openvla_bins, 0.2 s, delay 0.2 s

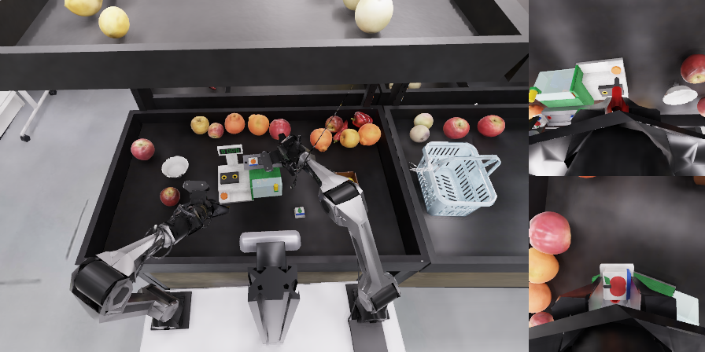R 84 -71 1155, 2 7 100, 29 95 -7, 30. L -178 93 991, 7 -10 99, -100 -4 7, 12. Camera 1084, -2 -54 -84

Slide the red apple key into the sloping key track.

127 130 128 128 129 133 0 128 128 128 128 128 128 0
